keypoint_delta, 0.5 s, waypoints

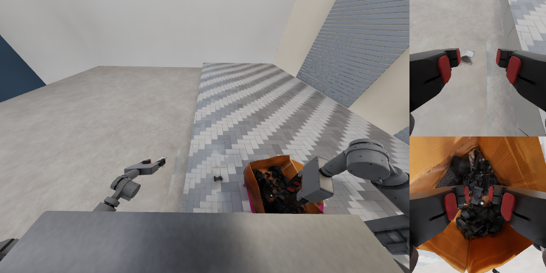R 500 710 243, 2 100 4, -53 5 -85, 67. L -411 850 563, 0 69 73, 100 -1 1, 106. Base. Camera 973, 1 70 72, 100 -1 0

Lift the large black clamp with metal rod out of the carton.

R500501499516500482491500513 L500501500500499499500499500 B500500500
